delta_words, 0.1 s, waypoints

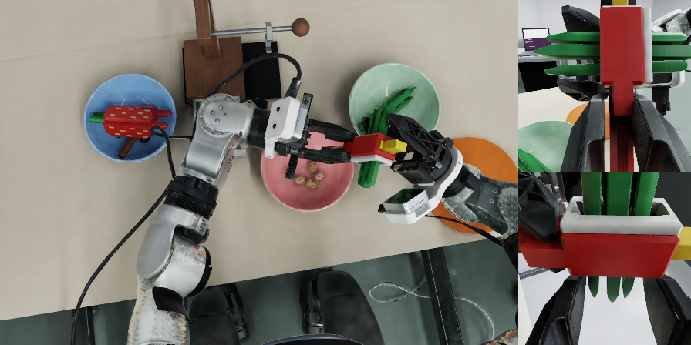R 145 624 182, -76 -45 47, 44 -89 -12, 41. L 117 654 152, 97 -9 -25, -25 2 -97, 15. Camera 816, 0 98 19, 100 0 0

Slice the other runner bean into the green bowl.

R left 2 up 3 away 1 tipaway 1 tipleft 1 close 12 L left 1 tipaway 0 close 15
